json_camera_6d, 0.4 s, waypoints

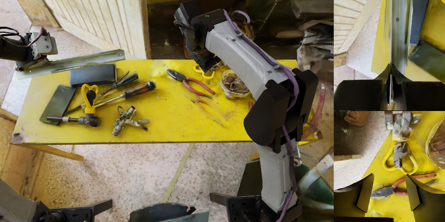R 134 -194 643, 43 -15 89, 56 82 -13, 66. L -407 -167 589, 39 -7 92, 23 97 -2, 2. Camera 613, 3 -38 -92
{"right": {"position": [0.134, -0.194, 0.643], "rotation": [0.709, -0.555, -0.435, 0.559, 0.819, -0.133], "gripper": 0.066}, "left": {"position": [-0.407, -0.167, 0.589], "rotation": [0.893, -0.217, -0.394, 0.229, 0.973, -0.018], "gripper": 0.002}}

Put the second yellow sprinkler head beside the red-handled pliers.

{"right": {"position": [0.167, -0.196, 0.649], "rotation": [0.705, -0.527, -0.475, 0.522, 0.839, -0.155], "gripper": 0.066}, "left": {"position": [-0.407, -0.167, 0.589], "rotation": [0.893, -0.217, -0.393, 0.229, 0.973, -0.018], "gripper": 0.000}}
